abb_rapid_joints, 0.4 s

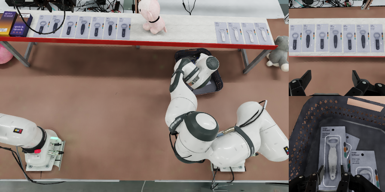R joints -66 -70 107 -145 111 133 -61, 456 -349 28, 39 5 -92, 36 -93 10, 40. L joints -12 -18 -14 -105 2 100 -24, 460 310 520, 24 0 -97, -2 -100 0, 88. Camera -165 -25 1075, 40 -2 -92, 0 -100 2
T_ROB_R: MoveAbsJ [-66.1,-70.4,107.4,-144.9,110.6,132.9,-60.6], vmax, fine, tool0;
T_ROB_R: g_MoveTo 40.2;
T_ROB_L: MoveAbsJ [-12.5,-18.2,-14.1,-105.4,2.2,100.1,-24.4], vmax, fine, tool0;
T_ROB_L: g_MoveTo 88.4;

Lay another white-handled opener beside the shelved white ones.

T_ROB_R: MoveAbsJ [-66.2,-71.1,108.0,-144.9,113.3,133.1,-61.9], vmax, fine, tool0;
T_ROB_R: g_MoveTo 0.0;
T_ROB_L: g_MoveTo 88.9;
